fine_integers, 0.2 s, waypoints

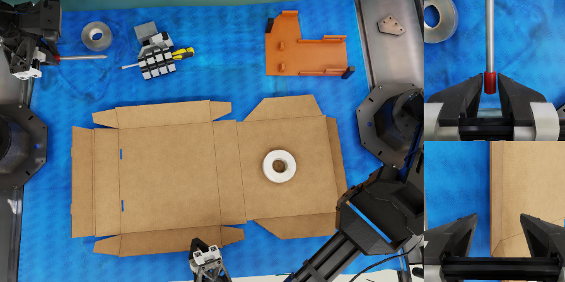R -258 26 55, 61 33 -72, 76 4 65, 50. L 189 331 77, 0 -24 -97, -100 -1 0, 13. Camera -170 -7 771, 20 -1 -98, -6 -100 0
-25788,2553,5471,17430,20457,10023,5047,18911,33103,7738,21058,-20821,2484,1261

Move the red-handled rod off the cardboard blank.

-26283,2673,7618,17753,20532,10397,5042,19855,33290,6204,21039,-20608,2795,0
